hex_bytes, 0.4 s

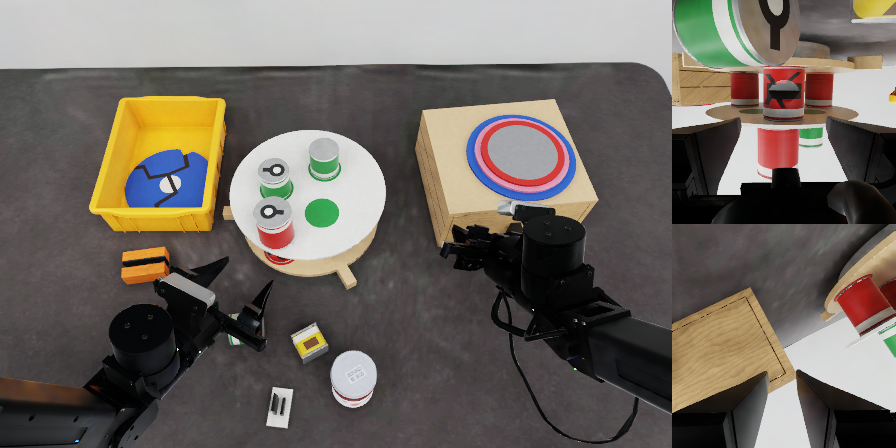R 174 637 366, -35 52 78, -88 -47 -9, 21. L -128 649 306, 49 27 83, -86 1 51, 69. Camera 734, -1 86 51, 100 1 0

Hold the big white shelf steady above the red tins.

86590183C6307D89D9C668CF7FF97A8248AC81934C
